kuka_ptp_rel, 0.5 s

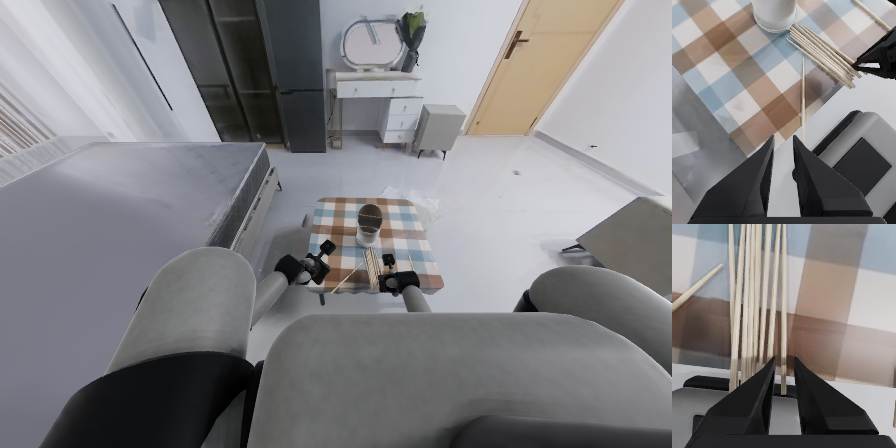R joints 24 4 -6 -102 -8 53 -4, 432 -147 13, 42 5 -91, 10 -99 -1, 22. L joints 11 41 -25 -122 7 49 -17, 433 107 122, 41 -38 -83, -68 -73 -1, 22. Torso joints 397. Base. Camera 64 59 772, 69 1 -73, 0 -100 -1

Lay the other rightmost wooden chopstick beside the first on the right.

R: PTP_REL {A1 -0.19, A2 -0.11, A3 0.07, A4 0.36, A5 0.00, A6 -0.45, A7 0.00}
R: GRIP(20.0)
L: GRIP(22.4)
